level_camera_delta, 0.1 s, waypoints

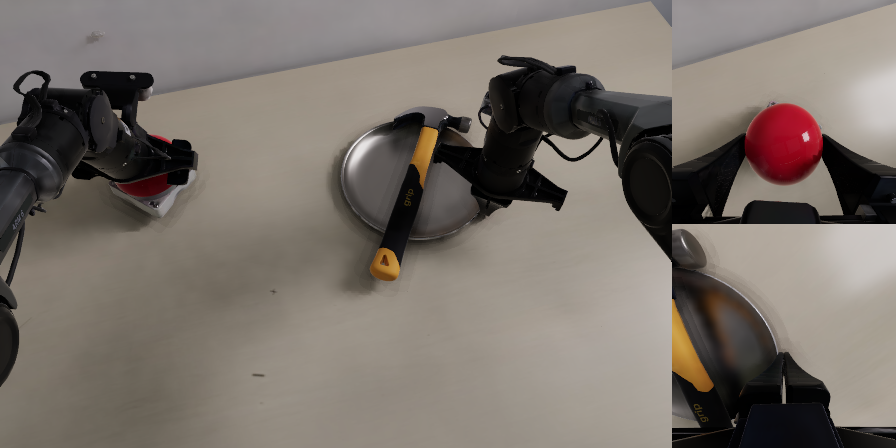R 203 691 459, 4 100 7, 89 0 -46, 0. L -245 649 487, 3 91 42, 100 0 -7, 90. Camera 710, 0 85 53, 100 0 0

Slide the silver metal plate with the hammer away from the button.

R490502502499499499500 L496516501499501500459
